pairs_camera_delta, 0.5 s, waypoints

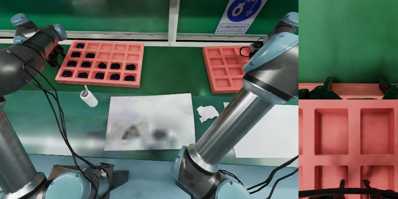R 627 -211 895, 3 43 90, -3 -90 43, 36. L -576 -246 963, 16 44 88, 10 -90 43, 88. Camera 752, -3 -43 -90

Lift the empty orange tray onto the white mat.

R: position x=+0 y=-6 z=-14 grip=-36 | L: position x=+127 y=+8 z=-13 rotation rx=+0.2 ry=+1.6 rz=-1.4
